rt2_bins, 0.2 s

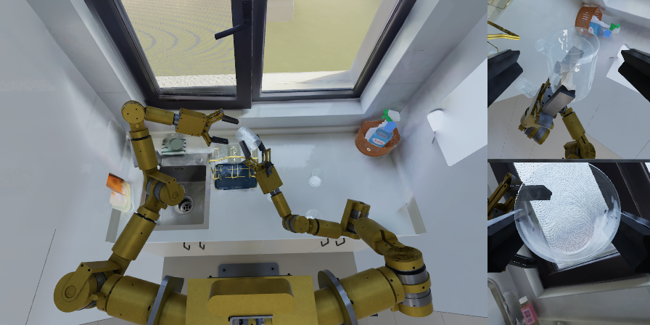R 541 -18 338, 82 41 40, 56 -72 -40, 67. L 565 43 355, 6 -87 -49, 37 -44 82, 89. Camera 8 2 1189, 45 1 -89, -3 -100 -2

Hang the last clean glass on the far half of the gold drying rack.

0 128 128 128 128 128 128 182 131 113 120 128 128 128 1
